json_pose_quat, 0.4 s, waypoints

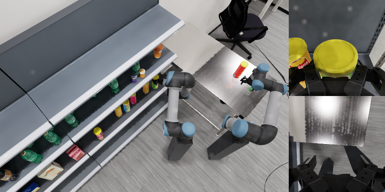R 326 -254 573, 1 -1 -100, -67 -74 0, 85. L 653 483 204, 63 59 -50, 68 -73 0, 64. Camera -520 608 2080, 46 0 -89, -1 -100 0
{"right": {"position": [0.326, -0.254, 0.573], "rotation": [0.005, 0.933, -0.359, 0.007], "gripper": 0.085}, "left": {"position": [0.653, 0.483, 0.204], "rotation": [0.184, -0.806, -0.316, -0.466], "gripper": 0.064}}

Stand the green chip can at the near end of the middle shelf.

{"left": {"position": [0.506, 0.475, 0.215], "gripper": 0.024}}
